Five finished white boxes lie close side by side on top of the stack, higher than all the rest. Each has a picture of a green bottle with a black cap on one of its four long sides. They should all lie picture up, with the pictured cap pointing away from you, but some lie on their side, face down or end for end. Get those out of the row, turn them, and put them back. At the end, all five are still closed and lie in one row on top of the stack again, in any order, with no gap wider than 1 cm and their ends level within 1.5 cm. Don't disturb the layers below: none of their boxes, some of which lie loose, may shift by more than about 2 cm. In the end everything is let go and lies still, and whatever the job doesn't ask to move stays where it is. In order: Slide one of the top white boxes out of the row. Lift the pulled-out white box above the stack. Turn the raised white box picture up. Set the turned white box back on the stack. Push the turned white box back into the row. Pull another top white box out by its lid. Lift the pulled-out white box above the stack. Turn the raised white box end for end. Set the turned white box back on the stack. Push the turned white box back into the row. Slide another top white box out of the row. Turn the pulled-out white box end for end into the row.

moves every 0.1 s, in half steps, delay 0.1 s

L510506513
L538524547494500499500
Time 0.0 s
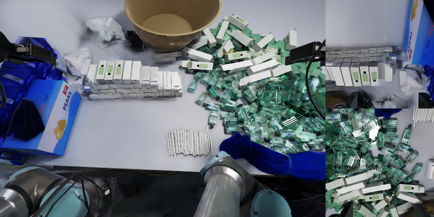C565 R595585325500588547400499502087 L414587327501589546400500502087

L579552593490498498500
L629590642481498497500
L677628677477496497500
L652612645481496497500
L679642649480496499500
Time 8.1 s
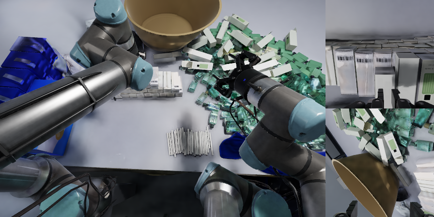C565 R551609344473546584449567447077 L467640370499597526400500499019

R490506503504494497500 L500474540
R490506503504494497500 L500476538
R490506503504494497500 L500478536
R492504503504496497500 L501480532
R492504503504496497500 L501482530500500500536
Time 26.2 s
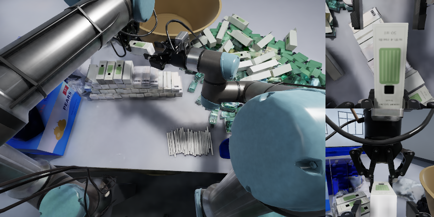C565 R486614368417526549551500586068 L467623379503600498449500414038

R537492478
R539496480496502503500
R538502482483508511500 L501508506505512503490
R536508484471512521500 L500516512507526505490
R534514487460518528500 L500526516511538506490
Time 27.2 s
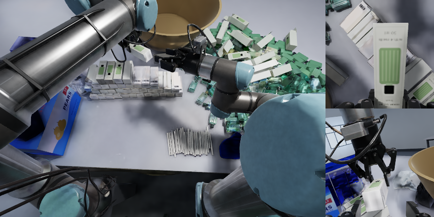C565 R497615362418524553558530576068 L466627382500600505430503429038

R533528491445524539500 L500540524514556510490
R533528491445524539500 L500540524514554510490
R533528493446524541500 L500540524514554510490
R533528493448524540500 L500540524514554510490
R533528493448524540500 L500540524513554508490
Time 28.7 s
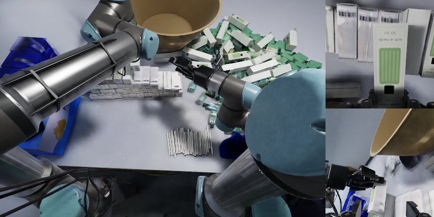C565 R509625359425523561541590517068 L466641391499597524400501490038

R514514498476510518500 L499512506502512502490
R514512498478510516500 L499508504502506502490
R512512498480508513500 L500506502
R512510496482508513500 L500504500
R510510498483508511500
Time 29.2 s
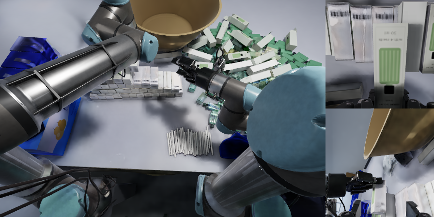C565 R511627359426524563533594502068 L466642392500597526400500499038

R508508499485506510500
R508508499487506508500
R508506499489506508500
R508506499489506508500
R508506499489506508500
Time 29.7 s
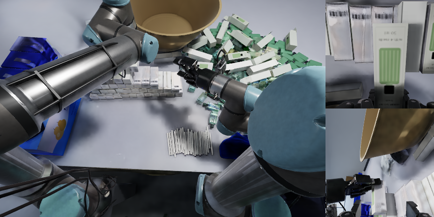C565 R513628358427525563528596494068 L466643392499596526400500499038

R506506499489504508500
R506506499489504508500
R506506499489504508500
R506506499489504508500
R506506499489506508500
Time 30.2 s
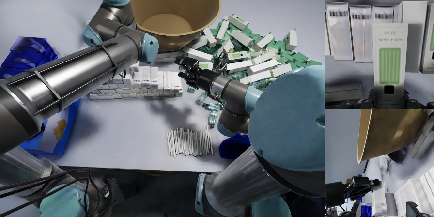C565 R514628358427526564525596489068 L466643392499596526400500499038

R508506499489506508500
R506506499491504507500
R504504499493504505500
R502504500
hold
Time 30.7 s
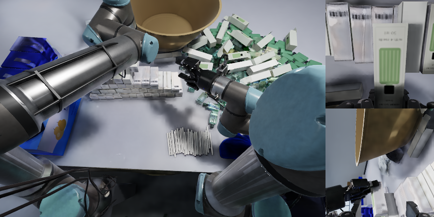C565 R514629358428526564520597484068 L466643392499596526400500499038

hold
hold
hold
L500510502
L500520502
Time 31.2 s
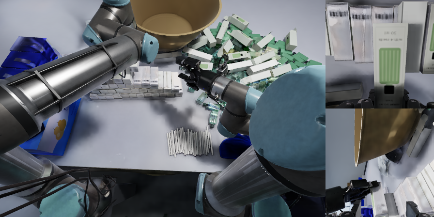C565 R515629358428526564520596482068 L466643392499596526400500499038

L500530502
L500540500
L500544498
L500544498
L500546498
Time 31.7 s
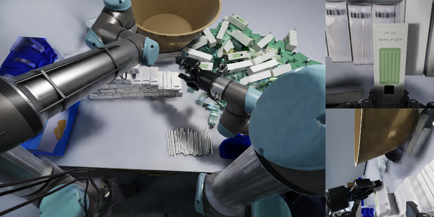C565 R515629358428526564520596482068 L466646392500596526400500499038

L500546498
L500546498
L500546498
L500534498
L500524500
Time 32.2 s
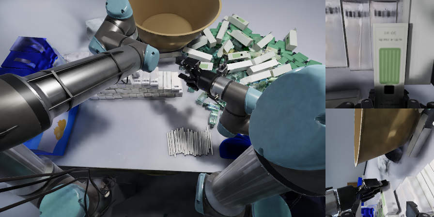C565 R515629358428526564520596482068 L466653392500596526400500499038

L500516500498502500514
L500510500498502500510
L500506498498502500510
L500504500500500500510
L500502510500500500506
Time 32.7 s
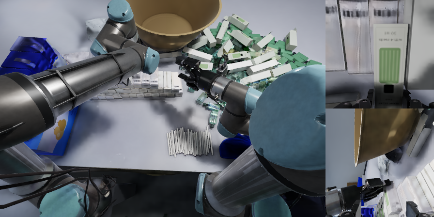C565 R515629358428526564520596482068 L466655392500597526400500499046

L499502520
L499500531
L500500536
L498498541
L498498543
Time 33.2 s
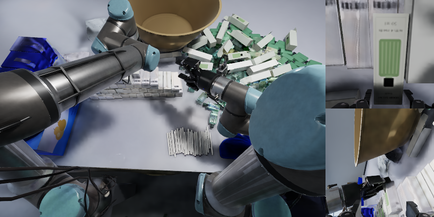C565 R515629358428526564520596482068 L466656395500597526400500499048

L499498533
L499500522
L500500514500500500469
L499500508500500500469
L501500504500500500469
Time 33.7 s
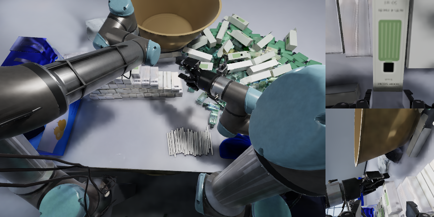C565 R515629358428526564520596482068 L466656400500597526400500499048

hold
L500498490500500500485
L499498480
L499500468
L502498459
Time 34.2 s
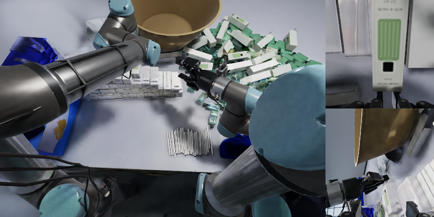C565 R515629358428526564520596482068 L466656400500597526400500499017

L503498455
L502498461
L502498461
L500498462
L501498469
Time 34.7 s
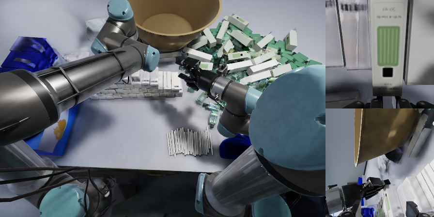C565 R515629358428526564520596482068 L466656394500597526400500499018

L501498478
L502498488
L501498494
L501456506
L501414518
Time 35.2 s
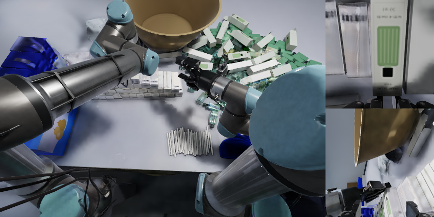C565 R515629358428526564520596482068 L466656391500597526400500499018

L491402497
L484402472
L470408436500500500491
L462412409500498500491
L456414387500498500486
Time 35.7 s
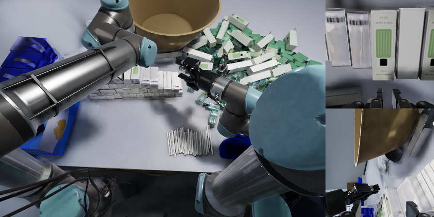C565 R515629358428526564520596482068 L465643388500597526400500499018

L453414376500500500486
L455420381500500500490
L459428389500500500491
L469448420500500500495
L480466446
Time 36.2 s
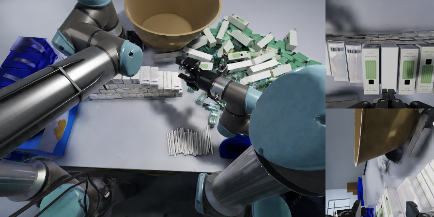C565 R515629358428526564520596482068 L459631373500597526400500499004

L490482471
L494492487
L497496494
hold
hold
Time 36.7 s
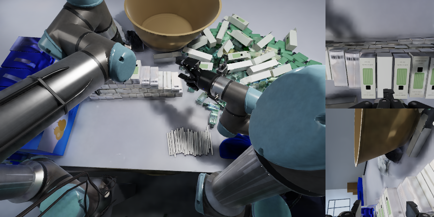C565 R515629358428526564520596482068 L456627366500597526400500499000

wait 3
L501510496
L500520490
L502528484
L501532480
L501534478
L500536476
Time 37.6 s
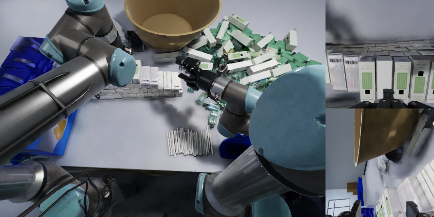C565 R515629358428526564520596482068 L456630365500597526400500499000

L500538476
L500538476
L500538476
L500538476
L500538476
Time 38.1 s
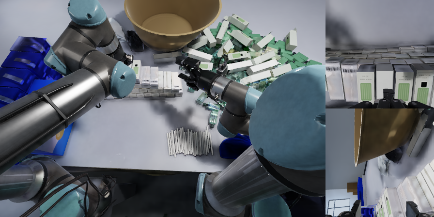C565 R515629358428526564520596482068 L456636361500597526400500499000

L500538476
L500538476
L502538475
L502538475
L503538477
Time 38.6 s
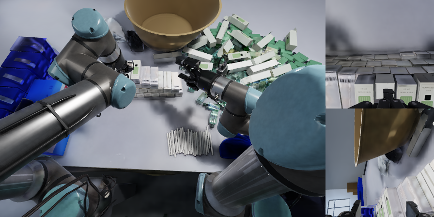C565 R515629358428526564520596482068 L456641357500597526400500499000

L501538478
L501540480
L500540484
L500542486
L500544490
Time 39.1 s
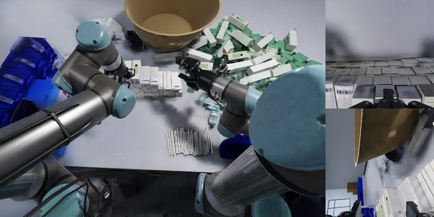C565 R515629358428526564520596482068 L456647354500597526400500499000

L501546494
L500546500
L501544504
L500534514
L500526524
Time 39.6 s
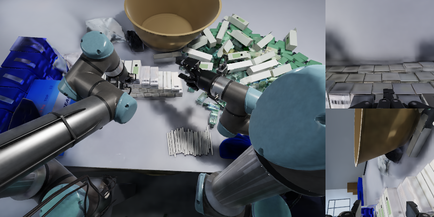C565 R515629358428526564520596482068 L456654353500597526400500499000

L499516533
L498510541
L499504545
L499502547
L499500547
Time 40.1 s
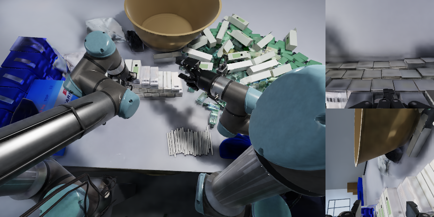C565 R515629358428526564520596482068 L456656358500597526400500499000

L501500546
L500500536
L500500524
L500500514
L501500508
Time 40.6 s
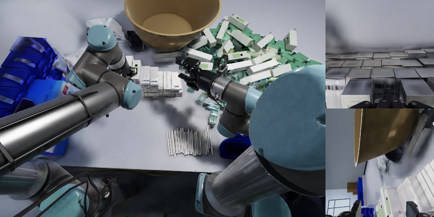C565 R515629358428526564520596482068 L456656363500597526400500499000

L501458494
L502414484
L500398512
L501394546
L500396589500500500524
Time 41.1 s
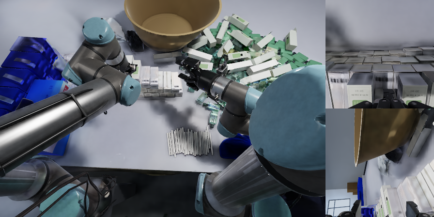C565 R515629358428526564520596482068 L456649364500597526400500499000

L497398622500500500524
L496406634500500500540
L497410636500500500540
L496434604500500500540
L497456569500500500535
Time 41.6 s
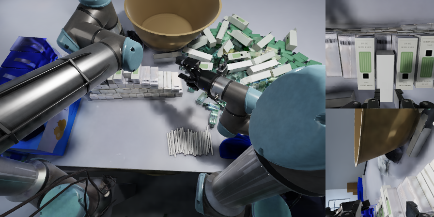C565 R515629358428526564520596482068 L456634380500597526400500499031

L498476539500500500521
L499490518500500500518
L499496508498500500505
hold
hold
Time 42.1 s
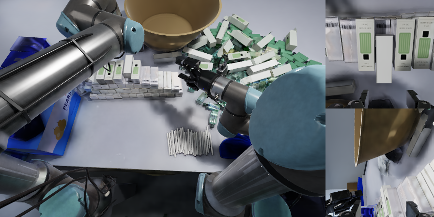C565 R515629358428526564520596482068 L456630387500597526400500499059

hold
L499502496
hold
hold
hold
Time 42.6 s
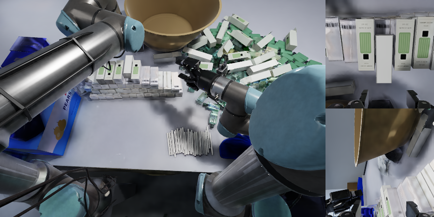C565 R515629358428526564520596482068 L456630387500597525400500499059

hold
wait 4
R498500500 L503510506
R496500501 L501520508
R492498501500498500500 L502530512
R490500502 L500540514
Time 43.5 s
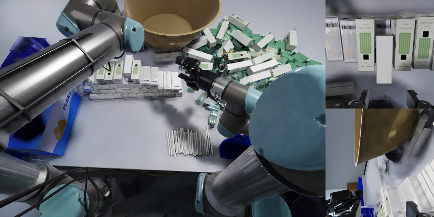C565 R515629358428526564520596482068 L456630387500597526400500499059

R488500502 L500544514
R488500500 L498546514
R488500500 L498546514
R488500500500498500500 L498546514
R488500500 L498546514
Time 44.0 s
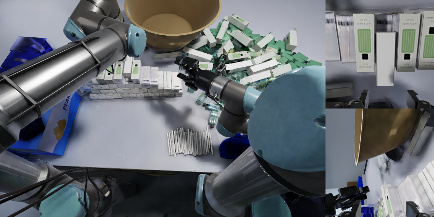C565 R513629358428526564520596483068 L456636390500597526400500499059

R488500502 L498546514
R488500502500496500500 L498546514
R488500502 L498546514
R488500502 L498548512500498500500
R488502500 L498548510
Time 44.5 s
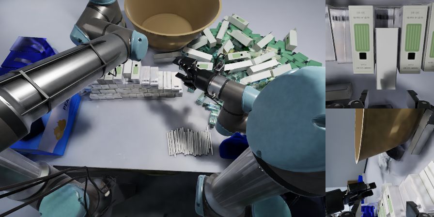C565 R511629358427526563520597483068 L456642392500597526400500499059

R488502500 L497548509
R488502500 L497548509
R488500502 L497548507
R488500502500498500500 L497548505
R488500502 L496550503
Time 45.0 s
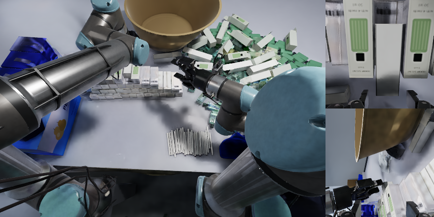C565 R510629358426526562520596483068 L456648393500597526400500498059

R488500502 L496550501
R488500502500496500500 L496538501
R488500502 L498528500
R488500500 L498518500500500500460
R488502500 L498512500500500500460
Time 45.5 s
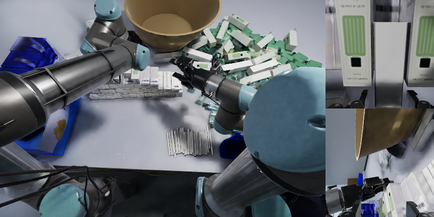C565 R508629358426526561520597484068 L456655393500597526400500498059

R488502500 L498508500500500500460
R488502502 L498506500
R488500502500498500500 L498504500500500500460
R488500502 L498504498500500500463
R488500502 L498504498498500500463
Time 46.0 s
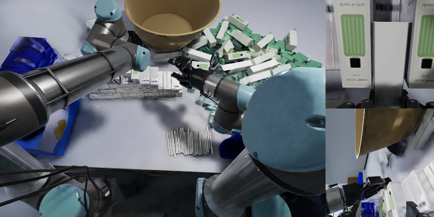C565 R507629358425526561520597484068 L456656393500596526400500498037

R488500500 L498504498498500500463
R490500500498498500500 L498492498
R490500500 L498480498
R492500501 L498468498
R494500501 L498456498
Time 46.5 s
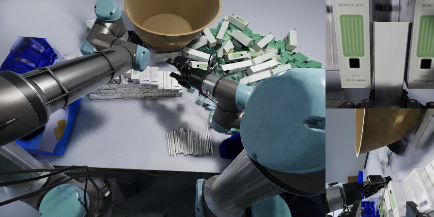C565 R505629358424526560521596484068 L456656393500597526400500498037

R494500501 L500446500
R496500501 L500446500
R490496502500498500500 L500446498500494498490
R486492504500496500500 L501446496500490498490
R483488505 L501446494498484498490
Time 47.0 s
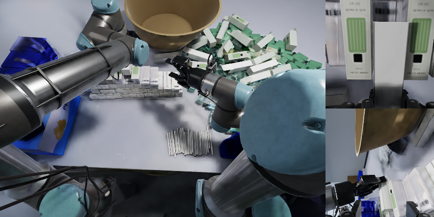C565 R504628358424526560521596483068 L456649393500597525400500498037

R483486507500494500500 L501446494497482496490
R475480508500494500500 L502446488493470495490
R471476510500492500500 L502446484491458493490
R465470511500490500500 L503446477489448494490
R461468512500490500500 L502446473489440492490
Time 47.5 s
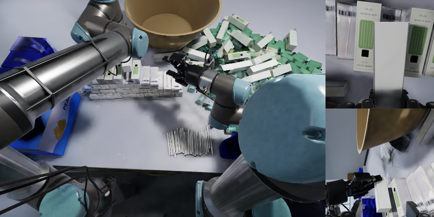C565 R501626360422527557521596484068 L456642392498597522401502485037

R459466512502490500500 L502446473487438492490
R459466512502490500500 L502446471487436492490
R459466512502490500500 L502446471487436492490
R459466512500490500500 L504446471486434490490
R457464513500490500500 L504446471486434490490
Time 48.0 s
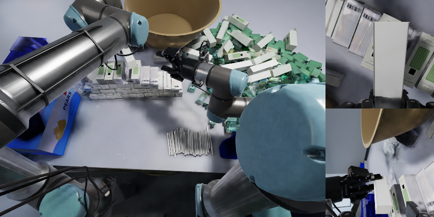C565 R495621362420526553522596485068 L456635388496599514411503454037

R457464513500490500500 L504446471486434490490
R457464513500490500500 L502444471486434490490
R457464513500490500500 L502444471487434492490
R459464512500490500500 L502444471487434492490
R459466512500490500500 L502446471487434492490
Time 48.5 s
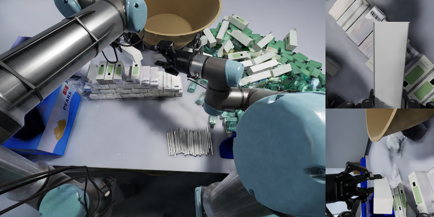C565 R489616364417527549523596486068 L456628383497600506432503427037

R469474511500492500500 L501458478489450494490
R479482507500494500500 L500468484493466495490
R488488504 L500480490495480497490
R494494501 L499486494498490498490
L500490498
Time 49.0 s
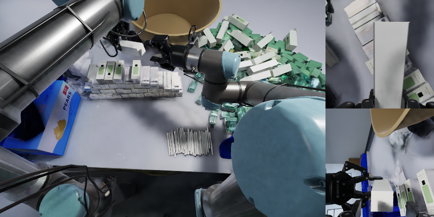C565 R484613365415527546523596487068 L456623380500600500451500413037

L500492498
L500492500
L500494500
hold
hold
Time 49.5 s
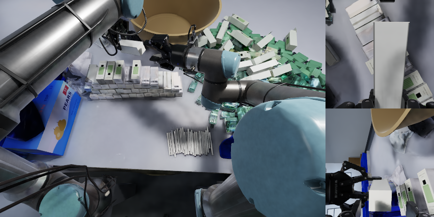C565 R484612365415527545523596487068 L456622380500600500453500412037

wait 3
R491502505
R483502511
R483502511
R480504513
R478506514
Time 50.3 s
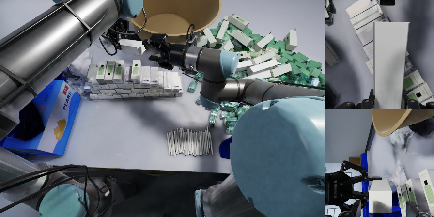C565 R483612366415526546523596487068 L456622380500600500453500412037

R478506514
R478506514
R479506511
R479506511
R481506511
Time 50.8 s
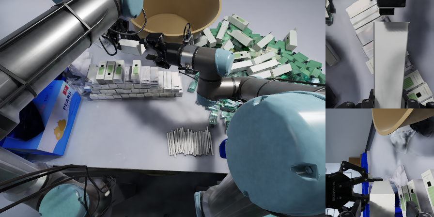C565 R480613367415526546523596487068 L456622380500600500453500412037

R483506511
R485506508
R485506508
R487506508
R487506508
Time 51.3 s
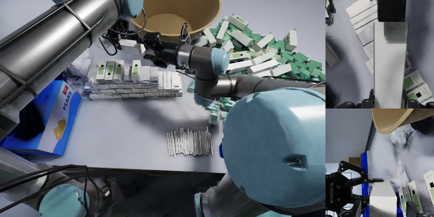C565 R477613369415526546523596487068 L456622380500600500453500412037

R489506508
R491504505
R493504505
R493504505
R493504505
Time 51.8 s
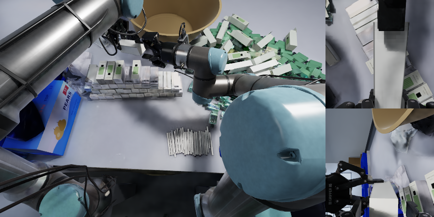C565 R476614370415526546523596487068 L456622380500600500453500412037

R493504505
R493504505
R493504505
R493504505
R493504505
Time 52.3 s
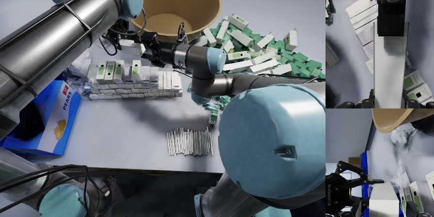C565 R475614370415526546523596487068 L456622380500600500453500412037

R493504505
R493504505
R494504503
R494504503
R496504503500500500460
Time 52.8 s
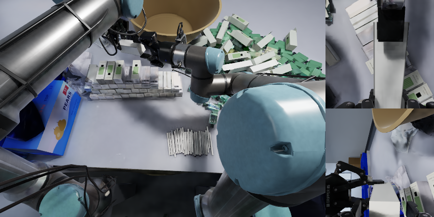C565 R474614371415526546523596487068 L456622380500600500453500412037

R496504503500500500460
R498504502500500500460
hold
R498502500500500500460
R500502500500500500460
